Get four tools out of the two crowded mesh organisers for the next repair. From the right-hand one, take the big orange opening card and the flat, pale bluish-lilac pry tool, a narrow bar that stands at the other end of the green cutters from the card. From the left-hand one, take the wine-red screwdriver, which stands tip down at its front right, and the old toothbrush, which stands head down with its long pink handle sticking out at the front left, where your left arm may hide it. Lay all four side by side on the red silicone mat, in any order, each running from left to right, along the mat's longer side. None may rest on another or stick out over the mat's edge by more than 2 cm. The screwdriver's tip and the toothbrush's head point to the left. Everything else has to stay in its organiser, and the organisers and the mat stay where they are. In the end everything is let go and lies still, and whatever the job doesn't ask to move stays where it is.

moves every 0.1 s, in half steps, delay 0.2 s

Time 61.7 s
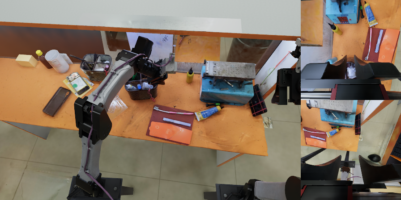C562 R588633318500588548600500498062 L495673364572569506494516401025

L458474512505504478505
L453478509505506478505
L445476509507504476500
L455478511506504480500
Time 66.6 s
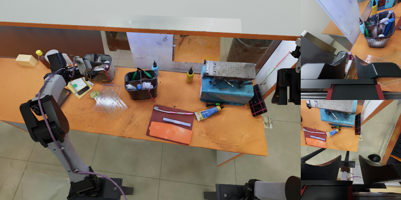C562 R588633318500588548600500498062 L420672386586523546533545417030

L499496502
L499496502
L499496502
L508508515
L516518523
L518522523
L521528518494498499500
L525524519494498499500
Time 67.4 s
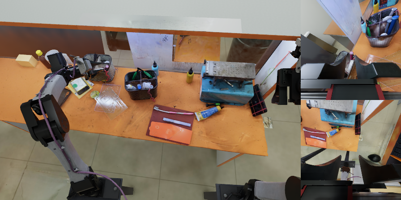C562 R588633318500588548600500498062 L419673388585522547533548418030

L526524516494498499500
L524526513492498500500
L519526510492498500500
L517526510492498500500
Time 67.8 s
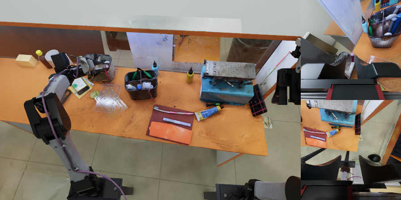C562 R588633318500588548600500498062 L422675391586521547533548419030

L518522514
L518520516
L518514514
L515510511
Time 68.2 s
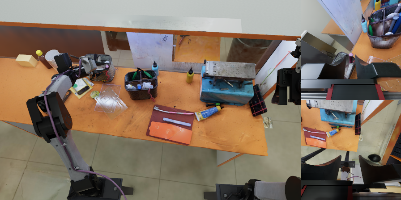C562 R588633318500588548600500498062 L423678392586522547533546417030

L512506507
L510506508
L510504506
L510504506
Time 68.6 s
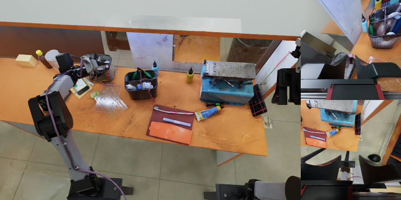C562 R588633318500588548600500498062 L423678392586522546533545417030

L510504506
L505504503
hold
hold
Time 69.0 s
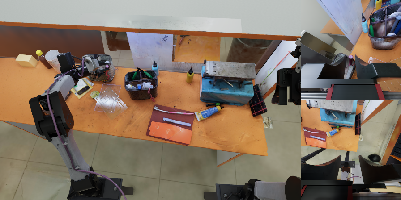C562 R588633318500588548600500498062 L425679393585523547533545417030

hold
hold
L500500500502500500470
L498500500502500500470
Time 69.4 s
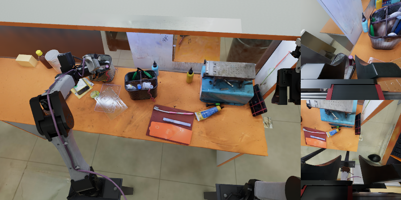C562 R588633318500588548600500498062 L425679393585523547534545417030

L500502498500500500486
L499504496500500500485
L500504498500500500485
L500504498
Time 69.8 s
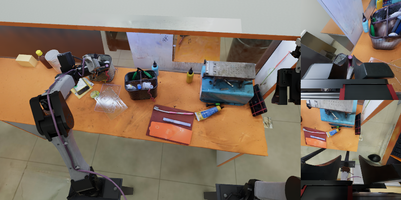C562 R588633318500588548600500498062 L425679393585523547534546418016

L499504496
L499504496
L501504498
L501504498
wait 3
L501490498
L501478498
L505460497
L507444496502498500490
L513420495504496499490
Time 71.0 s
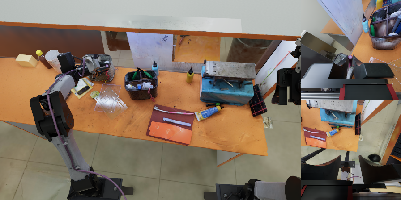C562 R588633318500588548600500498062 L425679393585523547533546418016

L521400493506494499490
L530378489510494498490
L535370484512494497490
L538378479512492497490
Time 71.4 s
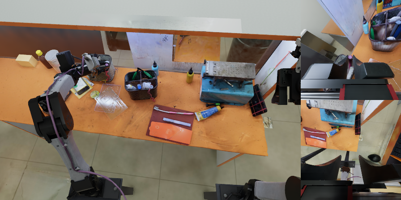C562 R588633318500588548600500498062 L427672393584522549535546419016

L537386475512492497490
L537398473511492495490
L534404471513492495490
L522428478507492496490
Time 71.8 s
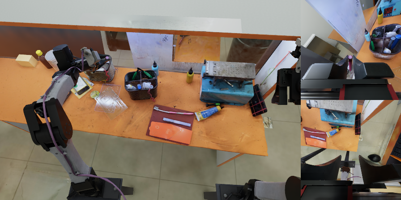C562 R588633318500588548600500498062 L433657390583517552537552423016

L511448485501494498490
L503464493
L503468495
L503468493
